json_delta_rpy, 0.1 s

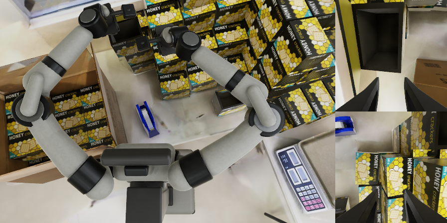R 422 -54 432, 24 29 -92, 92 25 32, 34. L 501 130 446, 30 -6 -95, -93 -26 -27, 31. Camera -63 -99 1176, 30 3 -95, -1 -100 -3

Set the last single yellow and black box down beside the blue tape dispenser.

{"right": {"position": {"x": 6.9, "y": 12.7, "z": -2.9}, "rotation": {"roll": -0.1, "pitch": 0.9, "yaw": 0.0}, "grip": 0.38}, "left": {"position": {"x": -6.0, "y": 26.1, "z": 6.0}, "rotation": {"roll": 0.3, "pitch": -1.0, "yaw": 0.0}, "grip": 0.36}}
